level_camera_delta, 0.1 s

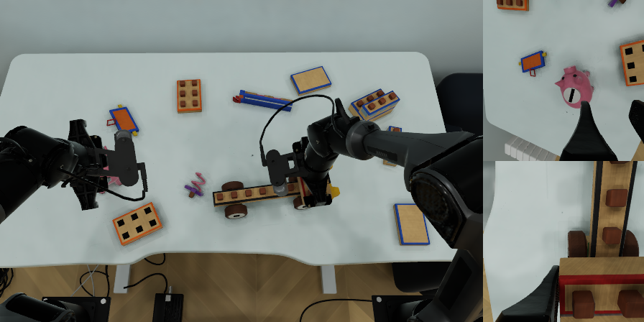R 150 770 288, 1 100 0, -14 0 99, 95. L -247 622 262, 2 94 35, 17 34 -92, 42. Camera 854, 1 92 40, 100 -1 0

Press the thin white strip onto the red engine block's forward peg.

R500504500500500501459 L500500500500500500499
